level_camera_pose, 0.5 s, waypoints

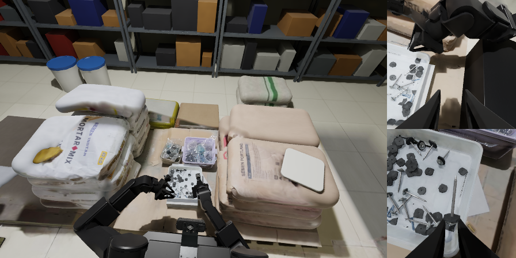R 60 1129 541, -14 79 60, 97 -2 25, 16. L -92 1001 439, 81 58 -9, 9 -28 -96, 31. Camera 1218, 2 73 68, 100 -3 0
R515782385486579560597498525016 L477750360581558491509472404031

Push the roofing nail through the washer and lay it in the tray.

R514789394496591542600500509000 L476748360581557493509475404032
